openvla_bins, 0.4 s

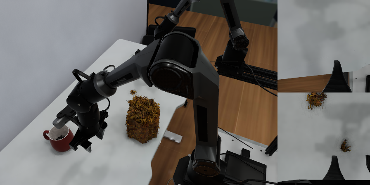R 66 -100 1095, -8 70 71, -4 -71 70, 51. L -143 156 664, 0 71 71, 54 -59 60, 48. Camera 780, 0 -71 -71

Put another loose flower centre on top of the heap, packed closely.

129 131 135 128 128 124 133 128 128 128 128 128 128 125
